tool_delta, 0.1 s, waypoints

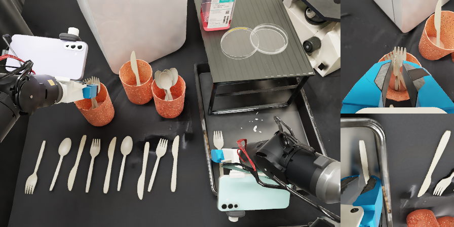R 121 697 235, -18 93 31, -98 -18 -2, 18. L -228 581 384, 6 81 58, 98 5 -18, 16. Camera 715, -2 89 46, 100 3 0

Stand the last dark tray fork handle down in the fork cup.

R508494508501500500494 L503505431500500499501
